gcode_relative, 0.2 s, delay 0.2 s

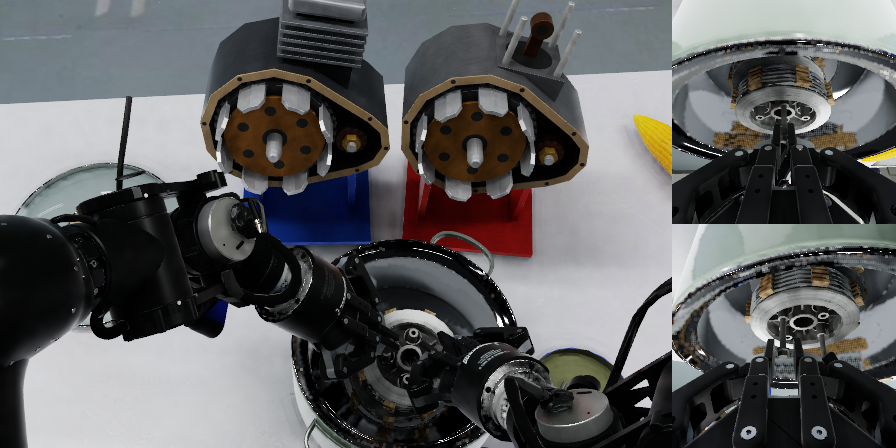R 358 -31 128, 53 30 -79, -49 87 1, 20. L 364 23 130, -5 -61 -79, 100 -9 1, 9. Camera 96 67 902, 46 1 -89, 3 -100 0

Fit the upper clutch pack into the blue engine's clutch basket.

T1 G91 G1 X-1.1 Y-1.2 Z0.5 A0.0 B0.1 C6.1 S19.8
T2 G91 G1 X0.0 Y0.0 Z0.0 A0.0 B0.0 C0.0 S0.0
